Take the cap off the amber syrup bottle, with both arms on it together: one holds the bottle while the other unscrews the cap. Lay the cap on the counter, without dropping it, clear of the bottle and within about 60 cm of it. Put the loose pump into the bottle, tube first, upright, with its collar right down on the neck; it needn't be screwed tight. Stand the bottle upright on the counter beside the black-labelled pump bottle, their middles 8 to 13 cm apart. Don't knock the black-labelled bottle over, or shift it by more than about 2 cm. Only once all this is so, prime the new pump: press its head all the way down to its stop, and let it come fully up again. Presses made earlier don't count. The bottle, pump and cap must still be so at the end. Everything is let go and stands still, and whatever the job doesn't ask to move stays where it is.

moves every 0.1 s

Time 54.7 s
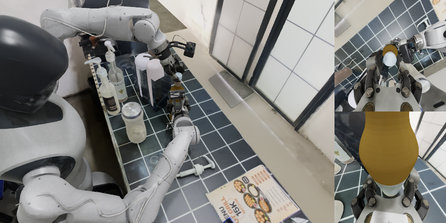C550 R505681425488517598599500512080e470681297 L507642419549587492485500401034e398586429

R500500500500506500490 L500500501500482499490
R500500500500507500490 L500500501501482500490
R500500499500507500490 L500500500501483500490
R500500499500506500490e499502491 L500500500501483500490
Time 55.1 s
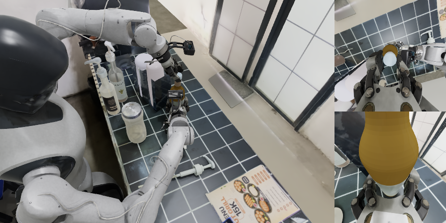C550 R506681425498518598600500502080e469683294 L507642419549587506512500401034e398583424

R500500499500506500490 L500500500501483500490
R500500499500506500490 L500500501501483500490
R500500499500507500490 L500500501500483500490
R500500499500506500490 L500499501500483500490
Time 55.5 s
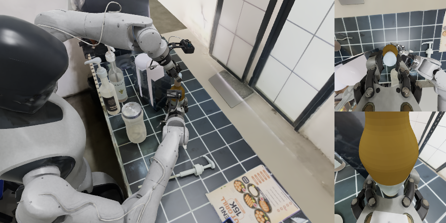C550 R506681425507518598600500493080e469684292 L507642420545587518538500407034e399583418

R500500499501505500490 L501499501501483500490e507501478
R500500499501504500490 L501496501501485500490e507501478
L501493501501487500490
L501487501501492500490
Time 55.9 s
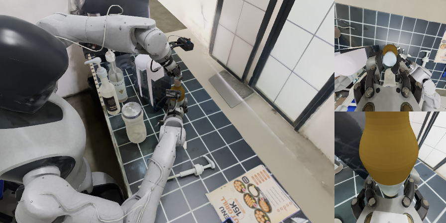C550 R506681425511517598599499489080e468685292 L506640420540587527556500417034e402584411

L501486501
L501487501
L499491500
L500495500
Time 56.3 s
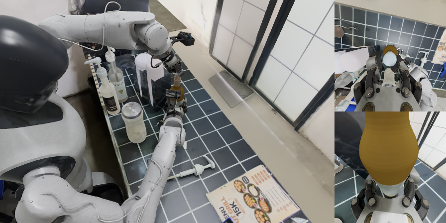C550 R506681425511517598599499489080e468685291 L507635420540587529558500418034e403584409

L500496500
L499496499
L499496499
L499496500
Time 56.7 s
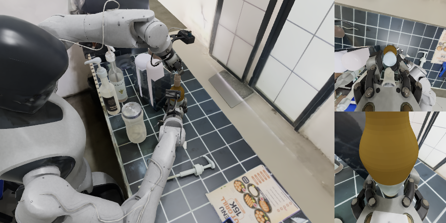C550 R506681425511517598599499489080e468685291 L507633420540587529558500418034e403584408

L499495500e499499493
L499495499e499499493
L499497500
hold
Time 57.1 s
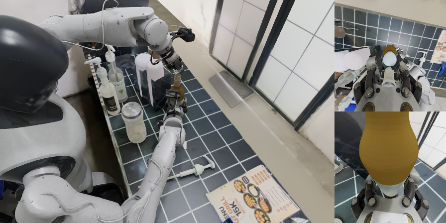C550 R506681425511517598599499489080e468685291 L507631420540587529558500418034e403584407

hold
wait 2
L494496504
L489491509500502500490
L483485517499503499490
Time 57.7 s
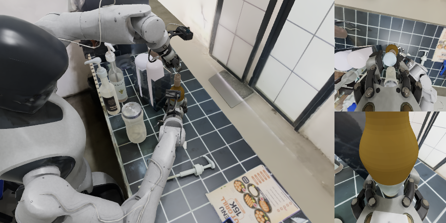C550 R506681425511517598599499489080e468685291 L504629422541587528555501417034e400582408

L478482522499504499490
L481484519499503500490
L481486519499503500490
L478487521499504500490
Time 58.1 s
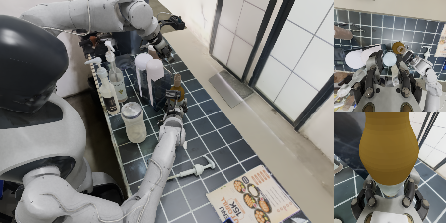C550 R506681425511517598599499489080e468685291 L496623430542587525550500413034e391577413

L484490516
L484492516499502500490
L479493519499504501490
L475492526499503500490
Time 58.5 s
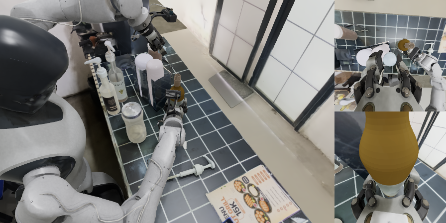C550 R506681425511517598599499489080e468685291 L488620437543588522546500411034e383575419

L476494525499503500490
L476497526499503500490
L475498526499503500490
L475501526499503501490e478498510
